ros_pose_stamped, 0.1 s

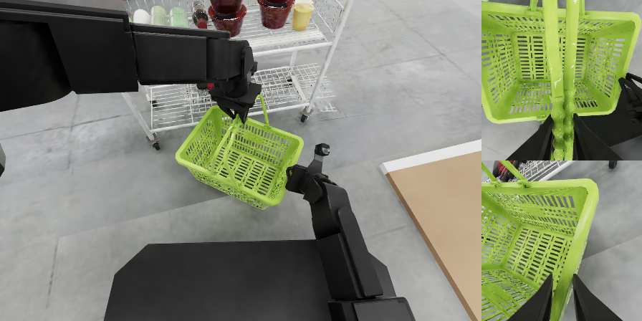R 497 -134 -662, 71 22 -67, -9 -91 -40, 21. L 588 16 -526, -6 -9 -99, -41 -90 11, 21. Base. Camera 217 21 -100, 50 -1 -87, -2 -100 -1
right_pose: {position: {x: 0.4972, y: -0.1338, z: -0.6620}, orientation: {x: -0.906, y: 0.121, z: -0.369, w: 0.169}}
right_gripper: {position: 0.0215}
left_pose: {position: {x: 0.5881, y: 0.0162, z: -0.5260}, orientation: {x: 0.975, y: -0.213, z: -0.019, w: 0.053}}
left_gripper: {position: 0.0212}
base: {forward: 0.0000, left: 0.0000, turn_left: 0.000}

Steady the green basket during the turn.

right_pose: {position: {x: 0.4948, y: -0.1310, z: -0.6621}, orientation: {x: -0.905, y: 0.120, z: -0.370, w: 0.172}}
right_gripper: {position: 0.0201}
left_pose: {position: {x: 0.5897, y: 0.0143, z: -0.5228}, orientation: {x: 0.975, y: -0.214, z: -0.016, w: 0.052}}
left_gripper: {position: 0.0000}
